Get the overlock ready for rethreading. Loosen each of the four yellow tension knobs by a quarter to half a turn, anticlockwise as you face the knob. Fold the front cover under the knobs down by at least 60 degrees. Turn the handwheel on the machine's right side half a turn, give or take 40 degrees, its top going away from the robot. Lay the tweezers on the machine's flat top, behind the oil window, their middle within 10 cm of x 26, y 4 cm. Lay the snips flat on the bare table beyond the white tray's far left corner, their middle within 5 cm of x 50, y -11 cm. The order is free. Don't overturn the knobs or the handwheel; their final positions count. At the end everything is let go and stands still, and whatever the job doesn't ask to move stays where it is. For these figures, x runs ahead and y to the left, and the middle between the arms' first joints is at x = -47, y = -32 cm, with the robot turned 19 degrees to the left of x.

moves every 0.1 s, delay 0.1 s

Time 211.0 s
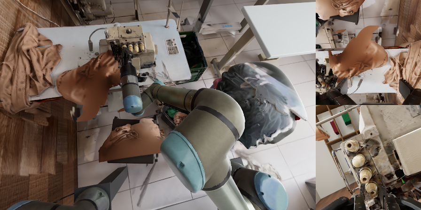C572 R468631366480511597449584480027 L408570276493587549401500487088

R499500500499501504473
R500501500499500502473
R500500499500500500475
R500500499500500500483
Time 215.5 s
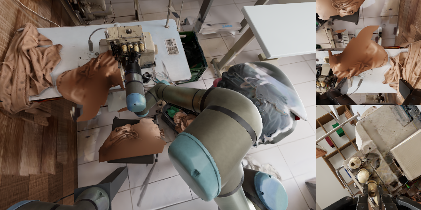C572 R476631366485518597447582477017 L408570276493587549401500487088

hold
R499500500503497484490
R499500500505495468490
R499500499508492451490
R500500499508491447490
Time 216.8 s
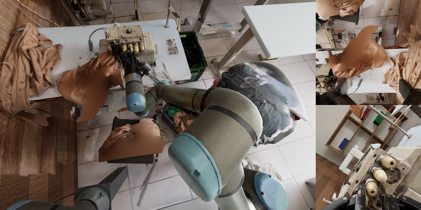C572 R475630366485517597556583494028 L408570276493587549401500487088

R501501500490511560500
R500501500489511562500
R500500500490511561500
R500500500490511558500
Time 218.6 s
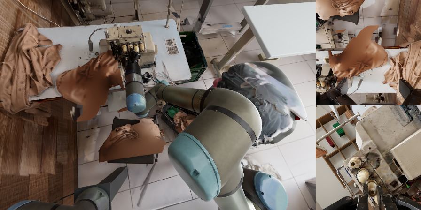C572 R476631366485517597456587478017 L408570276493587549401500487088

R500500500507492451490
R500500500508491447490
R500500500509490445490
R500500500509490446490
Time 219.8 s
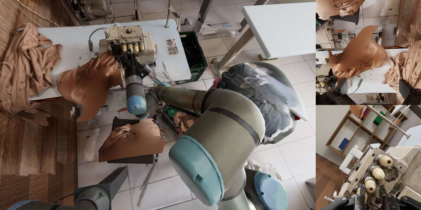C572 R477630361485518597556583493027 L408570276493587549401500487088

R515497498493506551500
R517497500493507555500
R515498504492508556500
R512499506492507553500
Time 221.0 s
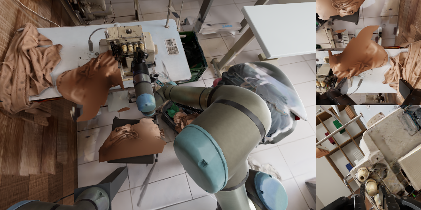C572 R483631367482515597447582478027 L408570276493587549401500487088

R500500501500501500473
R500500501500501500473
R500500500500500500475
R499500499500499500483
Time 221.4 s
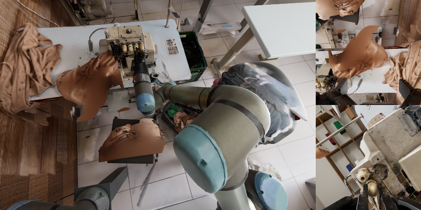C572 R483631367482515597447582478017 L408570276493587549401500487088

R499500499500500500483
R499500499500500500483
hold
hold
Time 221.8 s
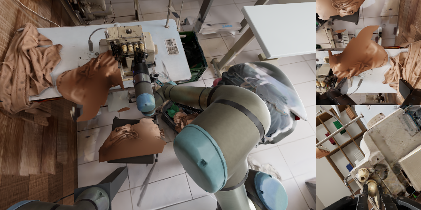C572 R483631367482514597447582478017 L408570276493587549401500487088

hold
hold
R499500499503498484490
R499500499506495468490
R500500499510493452490
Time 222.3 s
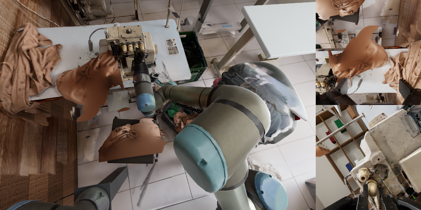C572 R483631367482515597463591480017 L408570276493587549401500487088

R499500499510492447490
R499500499511492445490
R499500500510493446490
R499500500509494456490
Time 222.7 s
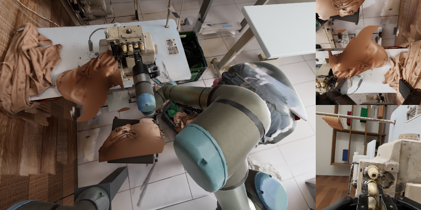C572 R483631367482514597529595491017 L408570276493587549401500487088

R499500499507495464490
R499500499504497480514
R499500499501498490510
R499500500496502519510
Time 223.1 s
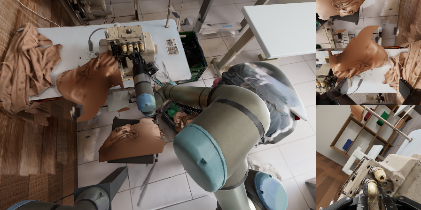C572 R483631367482514597558581499025 L408570276493587549401500487088

R500499500492506541500
R501498500489509560500
R501500500488509562500
R499500499488509561500
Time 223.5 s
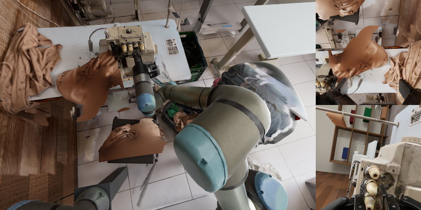C572 R483631367482514597501599486027 L408570276493587549401500487088

R499500500489508559500
R500500500492506539500
R500499500496503521500
R500500500499501504473
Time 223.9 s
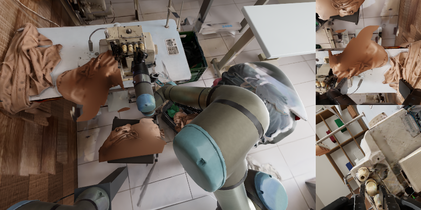C572 R483631367482515597448582478026 L408570276493587549401500487088

R500498500500501502473
R500498500500500500475
R499501498500500500483
R499501498500500500483
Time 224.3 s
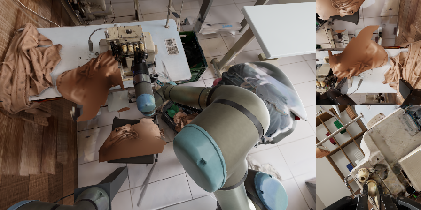C572 R483631367482514597447582478017 L408570276493587549401500487088

R499501498500500500483
R499501498
R499501498
R499501498
R499501498
R499501498503498484490
R499501498506495468490
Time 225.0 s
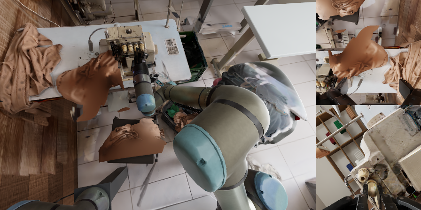C572 R483631367482514597450584479017 L408570276493587549401500487088

R499501498509493451490
R499501498510492447490
R499501498510492445490
R499501498510492446490
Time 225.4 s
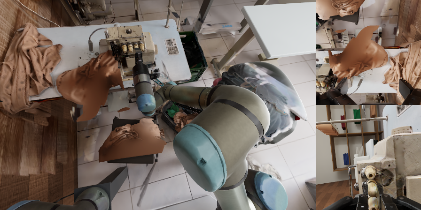C572 R483631367482514597520597490017 L408570276493587549401500487088

R499501498508494455490
R499501498507495464490
R499501498503497480514
R499501498502498490510
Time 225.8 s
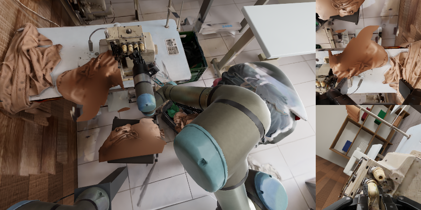C572 R483631367482514597557582499017 L408570276493587549401500487088

R501500490500500499510
R503497483500500501500
R508497484496503518500
R511495492493506534500
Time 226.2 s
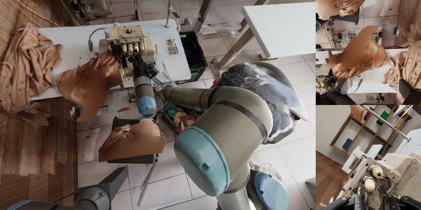C572 R485631362482515597548587496027 L408570276493587549401500487088

R514497500490509550500
R516497503489509554500
R514498507489509555500
R512498509490509552500
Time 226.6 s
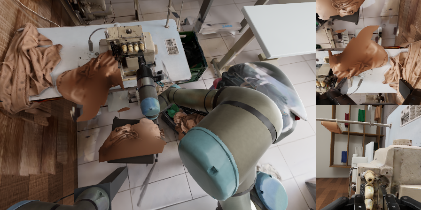C572 R489631363483516597492598483027 L408570276493587549401500487088

R505500513492507543500
R501500516494506535500
R498501514496503519500
R499501509498502508500
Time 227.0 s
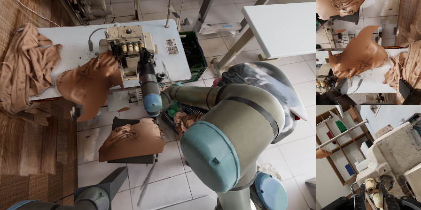C572 R490631368483516597447582477027 L408570276493587549401500487088

R500500504
R499499502
hold
hold
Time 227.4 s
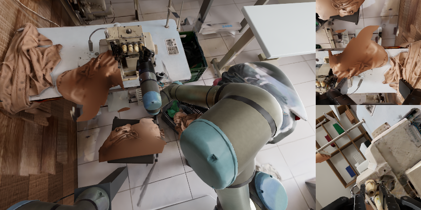C572 R490631369483516597447582477027 L408570276493587549401500487088

hold
hold
R500499501
R500499501500500501500
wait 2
R501499501500500499473
R500499501500500499473
R500499500500500499475
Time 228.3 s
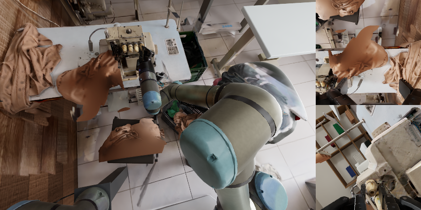C572 R490631369484516597447582477017 L408570276493587549401500487088

R500500498500500500483
R500499497500500500484
R500500500
R500500500500500500514
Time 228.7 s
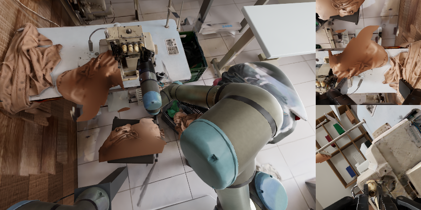C572 R491631369484516597447582477016 L408570276493587549401500487088

R499500501
R500499501
R499499500500500500492
R500499499500500500486
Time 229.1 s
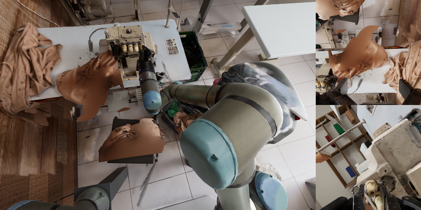C572 R491631369484516597448582477023 L408570276493587549401500487088

R500499500500500500487
hold
hold
R499499499500500501510
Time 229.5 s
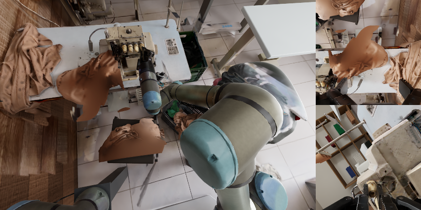C572 R491631369484516597448582477017 L408570276493587549401500487088

R499499499500500501510
R500499500500500500510
R500499500
hold
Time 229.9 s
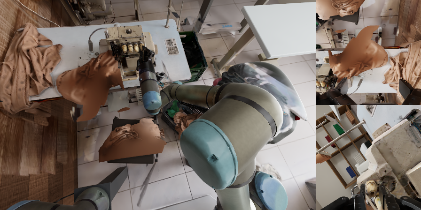C572 R491631369484517597448582477027 L408570276493587549401500487088

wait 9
R499500500500499501500
hold
hold
R499500501
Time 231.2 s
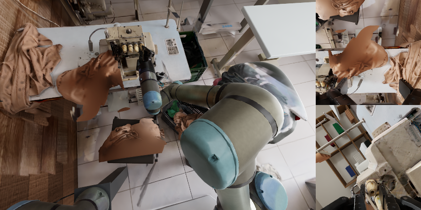C572 R490631369483516597447582477027 L408570276493587549401500487088

hold
hold
hold
hold
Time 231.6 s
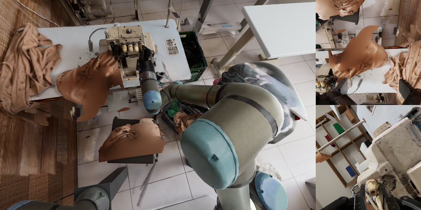C572 R490630369483516597447582477027 L408570276493587549401500487088

R500501500500500500473
R500501500500500500473
R500500500500500500475
R500500500500500500483
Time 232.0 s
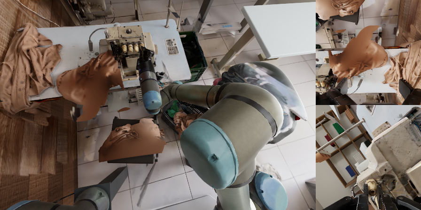C572 R490630369483516597447582477017 L408570276493587549401500487088

R500500500500500500483
R500500500500500500483
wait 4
R500500500503497484490
R500500500506494468490
R500500500509492452490
R500500500510491447490
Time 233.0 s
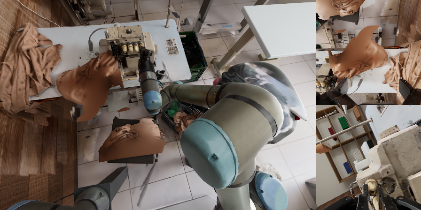C572 R490631369483516597485597481017 L408570276493587549401500487088

R500500500510491445490
R500500500510491446490
R500499500508493456490
R500499500507494464490
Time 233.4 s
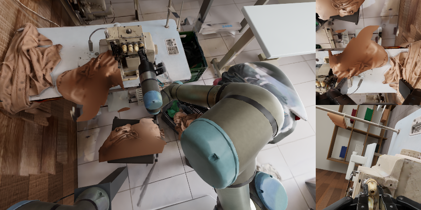C572 R490631369483516597547588494017 L408570276493587549401500487088

R500499500504497481514
R500499500502498490510
R500499500496503520510
R500499500492507540500
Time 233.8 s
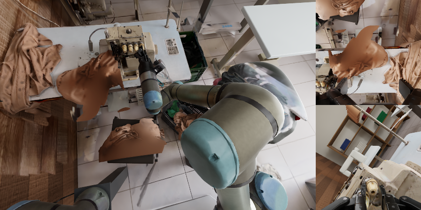C572 R490631369482516597555583496027 L408570276493587549401500487088

R501498501489510560500
R501498500489511562500
R500498500489510561500
R500500500489510558500
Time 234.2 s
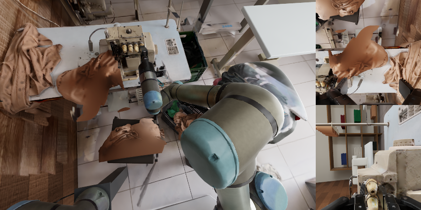C572 R490631369483516597472594479027 L408570276493587549401500487088

R500500500493506538500
R500499500496503521500
R500500501499501505473
R500500501499500502473
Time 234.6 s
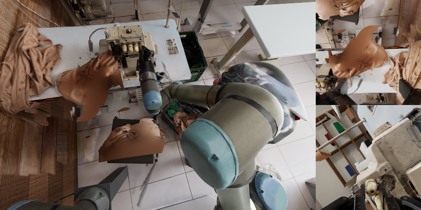C572 R490631369482517597447582476025 L408570276493587549401500487088

R500498501500500500475
R499500500500500500483
R500500500500500500483
R500500500500500500483
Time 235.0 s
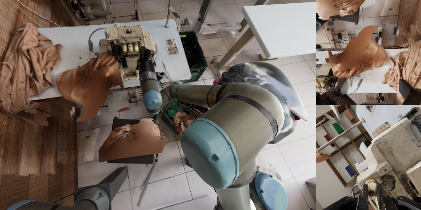C572 R490631369483516597447581477017 L408570276493587549401500487088

hold
hold
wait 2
R500500500503497484490
R500500500506495468490
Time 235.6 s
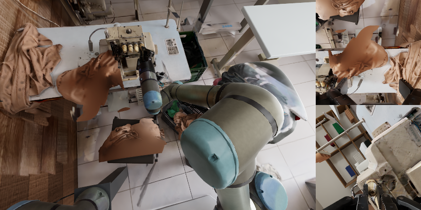C572 R490631369483516597450583477017 L408570276493587549401500487088

R500500500509492452490
R500500500510491447490
R500500500510491445490
R500499500510491446490
